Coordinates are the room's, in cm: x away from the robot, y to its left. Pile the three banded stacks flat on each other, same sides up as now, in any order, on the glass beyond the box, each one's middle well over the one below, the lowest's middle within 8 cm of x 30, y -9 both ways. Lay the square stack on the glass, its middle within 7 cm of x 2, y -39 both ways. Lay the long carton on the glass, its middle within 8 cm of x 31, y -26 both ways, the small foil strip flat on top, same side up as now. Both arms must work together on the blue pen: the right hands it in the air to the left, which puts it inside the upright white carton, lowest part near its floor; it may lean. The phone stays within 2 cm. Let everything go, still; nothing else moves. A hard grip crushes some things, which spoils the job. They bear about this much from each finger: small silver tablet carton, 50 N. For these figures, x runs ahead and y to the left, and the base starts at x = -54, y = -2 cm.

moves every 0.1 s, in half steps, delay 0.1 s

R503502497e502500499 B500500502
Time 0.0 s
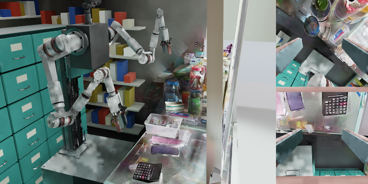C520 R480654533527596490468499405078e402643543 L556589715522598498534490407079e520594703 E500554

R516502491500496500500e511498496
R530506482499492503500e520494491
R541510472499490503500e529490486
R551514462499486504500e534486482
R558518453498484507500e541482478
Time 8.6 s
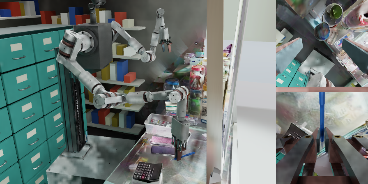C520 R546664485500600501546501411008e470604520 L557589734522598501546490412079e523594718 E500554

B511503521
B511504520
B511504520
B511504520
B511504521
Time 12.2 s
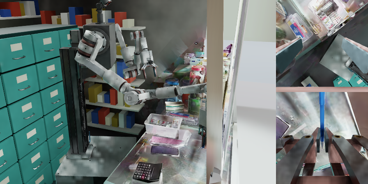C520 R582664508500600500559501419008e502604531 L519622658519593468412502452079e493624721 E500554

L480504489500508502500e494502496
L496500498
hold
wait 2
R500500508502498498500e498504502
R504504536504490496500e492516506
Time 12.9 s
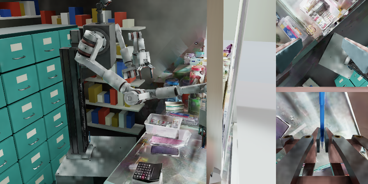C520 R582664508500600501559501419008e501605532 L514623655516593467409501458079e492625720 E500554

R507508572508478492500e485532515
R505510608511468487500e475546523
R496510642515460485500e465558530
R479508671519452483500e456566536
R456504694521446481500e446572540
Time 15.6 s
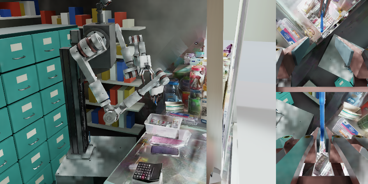C520 R527649625500579561594480526008e464642557 L516628648516593466409500458053e495625724 E500554

R498496506 L504512490e523492519
R498496506 L506512494502500500487
R498496506 L504512492500500500494
R498498504 L502512494500498500487
R498498504 L502512496500500500490
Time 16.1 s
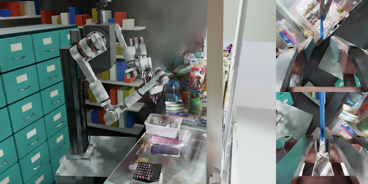C520 R526648626500579562594479527008e464642558 L517631646516593466409500458036e497624726 E500554

R498498504 L502510494500500500491e515496511
R498496504 L502508496e515494511
R498498502 L504506498
R500498502 L502506496
R500498504 L502508496
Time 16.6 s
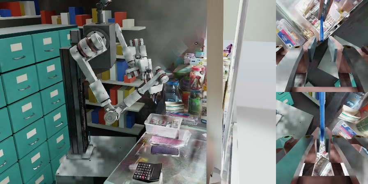C520 R526648627500579562594479527008e464642559 L517633645516593466409500458026e498624728 E500554

L502506498
R498500502 L500506498
R498498502 L500504498
L502504498
L502504498
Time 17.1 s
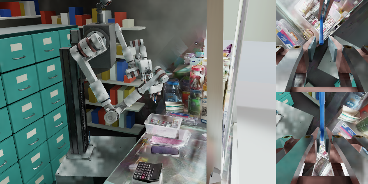C520 R526647628500579562594479527008e464642559 L518635644516593466409500458026e498625729 E500554

R500500502 L502504498
L502506498
R500498502 L500506498
L500504498
R500498502 L502504498
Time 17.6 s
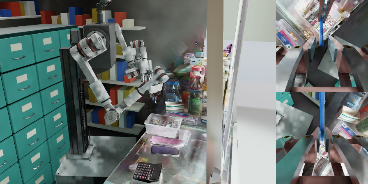C520 R526647628500579562594479527008e465642559 L518636643516593466409500458026e498625729 E500554

R498500502 L502504498
R498500502 L500504498
L500504498
L500502498500500500494
L500500500500500500494
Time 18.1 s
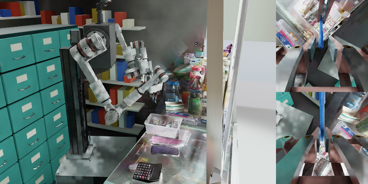C520 R525647628500579562594479527008e465642560 L518637642516593466409500458025e498625729 E500554

L500500500500500500487
L500502500500500500488
L500500500500500500490
L500500500500500500494
L500500500500500500494
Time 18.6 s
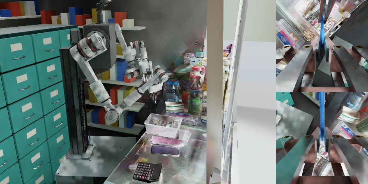C520 R525647628500579562594479527008e465642560 L518637643516593466409501458009e498625729 E500554

L500502500500500500495
L500500500500500500495
L500500500500500500504
hold
hold
hold
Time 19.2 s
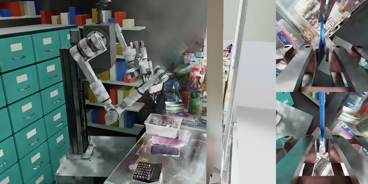C520 R525647628500579562594479527008e465642560 L518637643516593466409501458009e498625729 E500554

hold
R500500500500500500523
R500500500500500500523
R500500500500500500517
hold
hold
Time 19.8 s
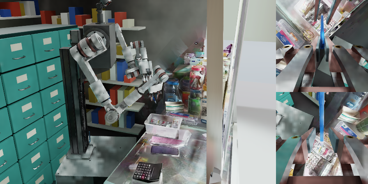C520 R525647628500579562594479527029e465642560 L518637642516593466409500458009e498625729 E500554

hold
hold
R499484488500500500520
R499468476500500500520
R503442472500500500524
R503424470500500500513
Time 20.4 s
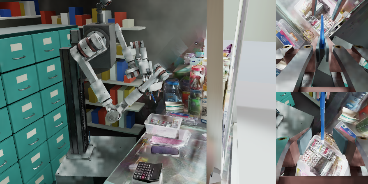C520 R525644627499579562594479528046e467642559 L518637642516593466409500458009e498625729 E500554

R505450484500500498508
R506484496
R500500500
hold
L502500502e502500500
L504502504500494502500e502498500
L508508508502486504500e504498502
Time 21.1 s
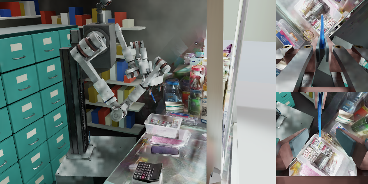C520 R526633623500579562594478527059e474638559 L518637643516593466410500457009e498625729 E500554

L514510509502480508500e506496504
L519512513502474510500e508496506
L525514517502468510500e508496508
L527516521502464510500e510496510
L529518525503460512500e513496511
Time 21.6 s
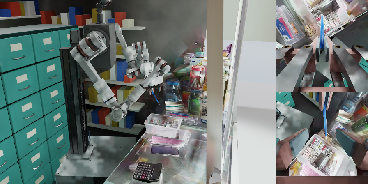C520 R526633623500579562594478527059e474638559 L522640646516595472423494437009e500624730 E500554

L533518527503456514500e513494511
L535518529503452514500e515492511
L535518531503448514500e515492513
L538520534503446512500e515492513
L540518536505442512500e515492513
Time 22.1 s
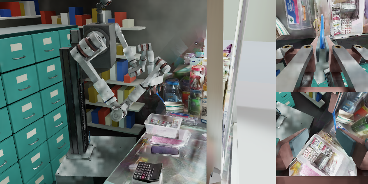C520 R526633623500579562594478527059e474638559 L531645653514597481460488409009e503622733 E500554

L538518536505440512500e517490513
L538516536503440512500e517490515
L538516540503440512500e515490515
L538514540502440510500e515490515
L536514541504440508500e517490513
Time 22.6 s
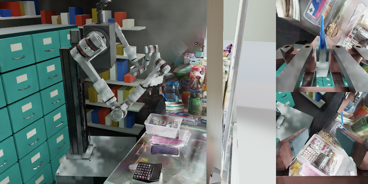C520 R526633623500579562594478527059e474638559 L541650663511599491517489402009e507620737 E500554

L534512539504442508500e515488513
L532510539504444508500e515488513
L530510539504444508500e515490513
L528508535502448506500e513490513
L527506533502452504500e511492512
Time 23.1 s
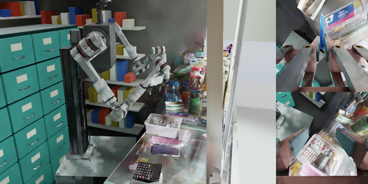C520 R526633623500579562594478527059e474638559 L549653673506600499566495425009e511617740 E500554

L523506531504454504500e510492510
L519504527504458504500e510492510
L517502523502466502500e508492510
L515502521502472502500e506494508
L513502517502476502500e506496506
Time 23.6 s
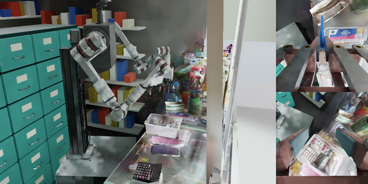C520 R526633623500579562594478527059e474638559 L554654680503600504590499456009e513615743 E500554

L509502512502482500500e504496504
L504500508500490500500e502498502
L502500504e502498500
hold
hold
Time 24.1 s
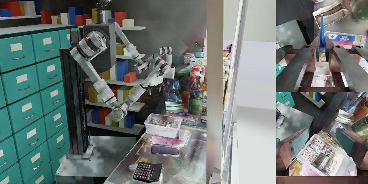C520 R526633623500579562594478527059e474638559 L555655682502600505594500466009e514615744 E500554

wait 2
L502502504502510500500
L502502506500522500500
L502504510500530500500
L503506514500534500500
L503506516500536500500
